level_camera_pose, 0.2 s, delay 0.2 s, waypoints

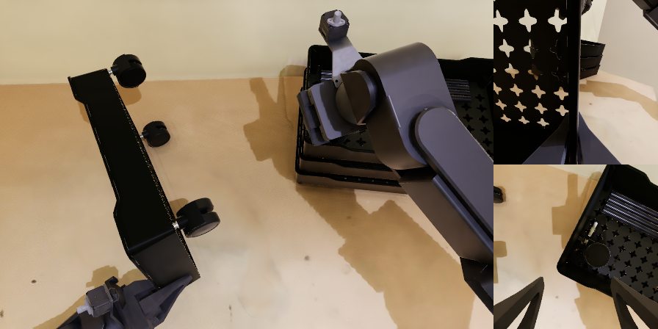R 112 462 297, -14 92 37, 94 0 34, 71. L -100 584 99, 82 -2 57, 56 -15 -82, 4. Camera 692, -1 90 43, 100 1 0
R528615324486592537594500534071 L475646275582498557556485418004

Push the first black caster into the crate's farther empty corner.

R535620333494596526596498527072 L475646275582498557556485419000
